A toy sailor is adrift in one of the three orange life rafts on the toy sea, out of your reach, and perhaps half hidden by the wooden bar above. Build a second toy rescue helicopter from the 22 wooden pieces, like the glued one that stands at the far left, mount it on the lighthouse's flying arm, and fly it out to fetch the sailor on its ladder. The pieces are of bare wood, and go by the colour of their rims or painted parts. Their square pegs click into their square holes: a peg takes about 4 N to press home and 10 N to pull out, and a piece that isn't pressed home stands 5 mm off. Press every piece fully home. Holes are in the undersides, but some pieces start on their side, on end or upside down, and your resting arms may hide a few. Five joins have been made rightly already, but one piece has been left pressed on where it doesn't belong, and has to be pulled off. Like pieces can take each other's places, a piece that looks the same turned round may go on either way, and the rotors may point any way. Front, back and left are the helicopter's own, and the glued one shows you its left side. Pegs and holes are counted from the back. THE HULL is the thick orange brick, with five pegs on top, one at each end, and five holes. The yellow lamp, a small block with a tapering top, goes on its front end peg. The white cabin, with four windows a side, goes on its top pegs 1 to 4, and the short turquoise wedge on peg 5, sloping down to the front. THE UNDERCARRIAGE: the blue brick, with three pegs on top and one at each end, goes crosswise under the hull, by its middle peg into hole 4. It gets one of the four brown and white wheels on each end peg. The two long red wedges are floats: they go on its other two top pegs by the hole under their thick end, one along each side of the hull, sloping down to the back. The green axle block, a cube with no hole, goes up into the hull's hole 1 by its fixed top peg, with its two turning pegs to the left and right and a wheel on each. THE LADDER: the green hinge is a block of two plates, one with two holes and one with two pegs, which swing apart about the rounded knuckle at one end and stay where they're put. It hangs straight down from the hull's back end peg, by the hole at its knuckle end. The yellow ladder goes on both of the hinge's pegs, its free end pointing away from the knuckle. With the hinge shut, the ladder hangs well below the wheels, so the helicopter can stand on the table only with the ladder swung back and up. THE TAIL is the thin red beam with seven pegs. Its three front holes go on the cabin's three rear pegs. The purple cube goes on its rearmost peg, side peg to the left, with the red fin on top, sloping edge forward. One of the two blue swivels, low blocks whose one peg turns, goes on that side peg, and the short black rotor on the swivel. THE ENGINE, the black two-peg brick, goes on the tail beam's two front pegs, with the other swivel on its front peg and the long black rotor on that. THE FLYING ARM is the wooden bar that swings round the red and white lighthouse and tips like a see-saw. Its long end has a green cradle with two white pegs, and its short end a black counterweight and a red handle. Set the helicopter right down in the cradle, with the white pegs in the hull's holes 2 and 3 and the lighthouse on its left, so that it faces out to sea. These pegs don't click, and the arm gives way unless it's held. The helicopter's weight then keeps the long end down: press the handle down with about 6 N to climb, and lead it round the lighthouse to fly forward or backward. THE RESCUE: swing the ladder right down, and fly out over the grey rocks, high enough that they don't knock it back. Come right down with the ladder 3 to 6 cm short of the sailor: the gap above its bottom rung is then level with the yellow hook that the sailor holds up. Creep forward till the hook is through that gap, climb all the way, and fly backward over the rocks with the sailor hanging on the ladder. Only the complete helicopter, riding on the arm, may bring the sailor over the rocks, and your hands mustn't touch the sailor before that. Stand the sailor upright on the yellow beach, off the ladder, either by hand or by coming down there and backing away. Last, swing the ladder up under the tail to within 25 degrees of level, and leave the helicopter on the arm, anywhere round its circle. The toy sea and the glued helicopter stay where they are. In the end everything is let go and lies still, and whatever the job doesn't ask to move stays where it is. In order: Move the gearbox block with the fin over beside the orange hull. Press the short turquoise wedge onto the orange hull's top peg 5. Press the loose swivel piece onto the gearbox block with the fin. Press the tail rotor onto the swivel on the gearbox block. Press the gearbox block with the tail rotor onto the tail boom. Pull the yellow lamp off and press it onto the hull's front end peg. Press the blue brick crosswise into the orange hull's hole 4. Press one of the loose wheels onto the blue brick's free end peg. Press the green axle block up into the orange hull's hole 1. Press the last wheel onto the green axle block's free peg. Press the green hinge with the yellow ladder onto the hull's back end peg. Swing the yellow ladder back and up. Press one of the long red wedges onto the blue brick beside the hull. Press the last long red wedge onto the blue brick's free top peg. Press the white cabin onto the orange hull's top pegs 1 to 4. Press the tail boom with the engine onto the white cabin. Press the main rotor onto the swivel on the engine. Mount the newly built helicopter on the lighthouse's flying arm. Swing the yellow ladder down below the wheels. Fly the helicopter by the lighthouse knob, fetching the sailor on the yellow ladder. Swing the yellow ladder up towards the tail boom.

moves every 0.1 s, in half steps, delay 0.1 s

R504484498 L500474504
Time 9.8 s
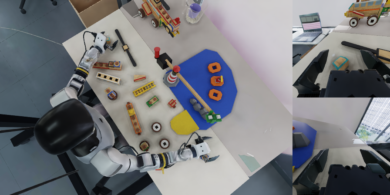C579 R586715229597518518522475406082e499690214 L452718380546529584585514448083e414696299

R507468496 L499450507
R510444497498500496500 L501418511510508502500
R509430500500498496500 L502404512518516504500
R507418517492482480464 L503418510531532515464
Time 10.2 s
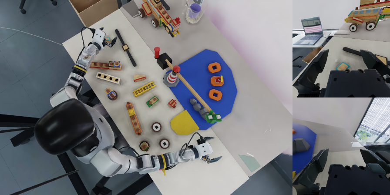C579 R588706229597516519522472407082e499690212 L452707382549525583582519446083e411693302

R504414529482466466464 L504442507539542522464
R492436540474456459478 L505472497542550532478
R481464546471452461500 L508496485538552539500
R464480553470448464500 L514502475537552544500
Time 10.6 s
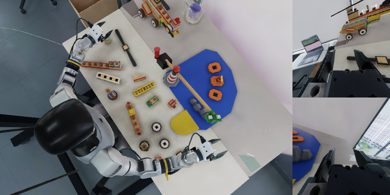C579 R588695234593501536533459415047e501687210 L453699383566517573563540434047e408689305

R451492553467446468500 L519508467533552546500
R437496560464444469500 L523512466531550549500
R432492563461444469500 L520512469530550552500
R429494567458442468500 L515516472529546555500
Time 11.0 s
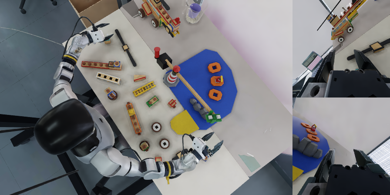C579 R578691245572494569547432444047e505683210 L457700377582527551519570432047e407682311

R427496568457442470500 L508520473528544558500
R426504561456444471500e515474499 L500520478527542560500
R426508557456446471500 L492520481525538561500
R431506554454448468500 L479524486522534563500
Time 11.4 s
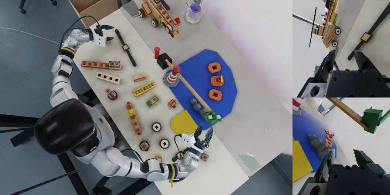C579 R565690257543504590545413482047e508678210 L459701373580548535475581446047e408675316

R437508547454452468500 L473528487521532566500
R441512542452454464500 L465528494518530569500
R444512541454456463500 L460532492515526571500
R449518536451458463500 L455530496513520572500
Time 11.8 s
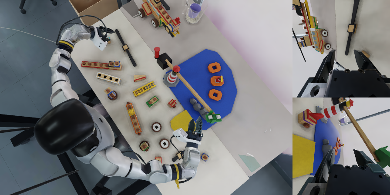C579 R554692265518526595525405521047e510674209 L454705371561574528435567465047e409669319

R451524531451460463500 L456528498514516574500
R458530527448462462500 L465516503519512574500
R462534522448464462500 L469508505520510573500
R468534521448466462500 L478494509525506564500
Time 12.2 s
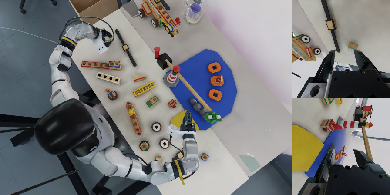C579 R545697270503552585494415552047e511671210 L449710369526592531408533480047e411666320

R472534519447468460500 L481488512526504558500
R475528522448470457500 L488490515527500547500
R473524526449472455500 L491490521528500540500
R473516530452476453500 L492506527520498526500
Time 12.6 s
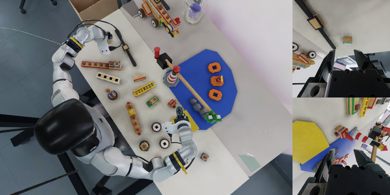C579 R540703272502575566465438571047e512670213 L447708371502591542401509486047e414666321

R472506533456478451500 L493520529512498514500
R472498533461482452500 L491518521505494506500
R476492528466484452500 L491506514503494501500
R481492524473488458500 L497496508
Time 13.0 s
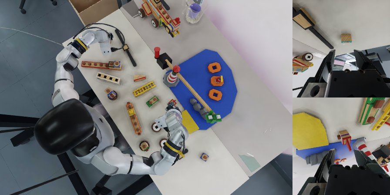C579 R534705277521588542438478576047e513670219 L446711374493587548401499487047e417668321

R485494524480490461500 L499496507
R499510523489496474500 L499494507
R510524524494500485500 L499494507
R516518517498502492500 L500494504
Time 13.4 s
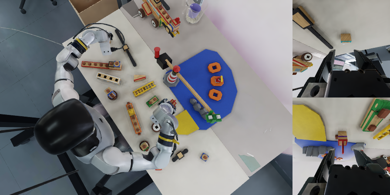C579 R531708281533588535431497572047e513671224 L446711374493587548401499486047e417668321

R515504510 L502496504
R508494507 L501496502
R504494507
R504492507
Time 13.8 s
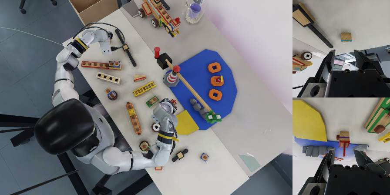C579 R533709281535588533431500572047e513672225 L446711374493587548401500485047e417667321

R502492508505504502500
R504492507
R503494505
R502498504
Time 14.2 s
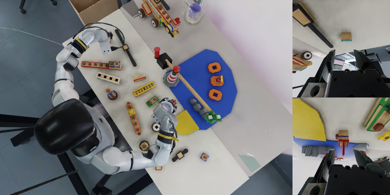C579 R533709282535587534432498573047e513672225 L446711374493587548401501485047e417667321

hold
hold
hold
R501506497502498499500 L496510493499496503500
R503514496505496497500 L492520489499492503500
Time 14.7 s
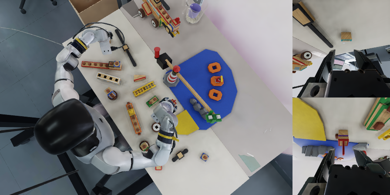C579 R533709282535587535432498573047e512673225 L446711374493587549401500485047e417668321

R510528502 L493532499498494501500
R515536508 L497536511
R514530509 L496530514
R510530506 L492528511
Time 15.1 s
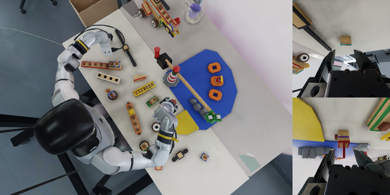C579 R535713284535586538431496572047e512674225 L445716375492588548402501482047e418669321

R512528505 L494526510
R512526505 L495526512
R511522503 L494522510
R505516502 L494516505
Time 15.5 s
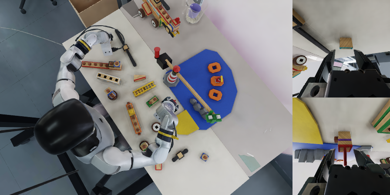C579 R536717285535586538431496573047e511675227 L445719377492588548402501482047e421670321

R504514503 L496516505
R505514504 L498516505
R505516504 L498518505
R506518503 L494520505
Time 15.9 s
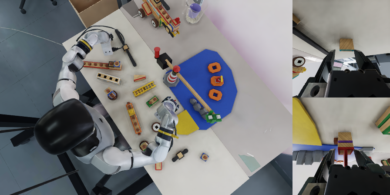C579 R537719286535586538431496573047e511675228 L444722378492588548402501482047e423670321

R504512503 L495514503
R503506501 L496510500
L499504498
hold
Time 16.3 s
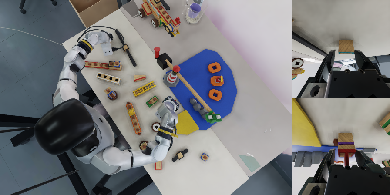C579 R538720286535586537431496573047e511675229 L444723379491588547402500481047e424670321

hold
R497504499
hold
hold
hold
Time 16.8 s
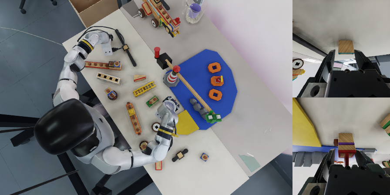C579 R538721286535586537431497573047e511675229 L444723378491588547402499482047e424670321

hold
R500500500500500500460 L500502500500500500460
R500500500500500500460 L500502500500500500460
R500500500500500500466 L500500500500500500467
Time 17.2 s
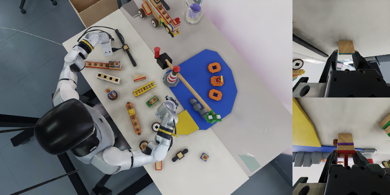C579 R538721286535586537431497572031e511675229 L444723378491588547402499482031e424670321

R500500500500500500469 L500500500500500500470
R500500500500500500469 L500500500500500500470
R500500500500500500469 L500500500500500500470
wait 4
R499472498
R499442498
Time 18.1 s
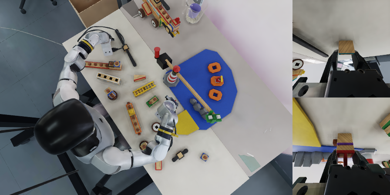C579 R538720286536586537431498572031e511675228 L444723378491588547402499482031e424670321

R478432493502490499490
R457438491504480500490
R428460484505464497490
R411476477506456499490
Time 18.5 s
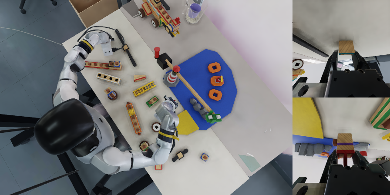C579 R533710284534585541424499565031e512673224 L444723378491588547402499482031e424670321

R389486470502446499490
R379484467500440500490
R373486465496436502490
R379492460494438505490
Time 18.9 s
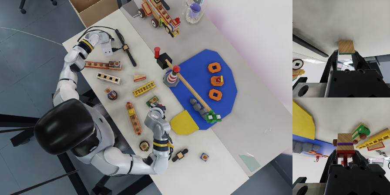C579 R514708278519584550407500536031e511674217 L444723378491588547402499482031e424670321

R407516465491452505490
R431540473492466506490
R465536485495482503490
R491518491497494499490
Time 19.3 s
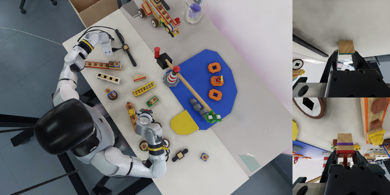C579 R500712273504587550401497513031e510675214 L444723378491588547402499482031e424670321

R501504497
R501504497
R501504497
R500504496
